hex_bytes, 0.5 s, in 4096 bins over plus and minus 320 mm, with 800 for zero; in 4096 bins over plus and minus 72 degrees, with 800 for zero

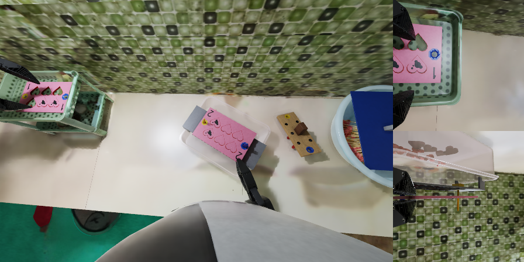R 104 483 25, -34 1 94, 0 -100 1, 5. L -517 373 222, 36 93 0, -4 2 -100, 74. Camera 607, -6 96 26, 100 6 0

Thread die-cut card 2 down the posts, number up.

7FD7DE802800800800FFF80080080080080080032C
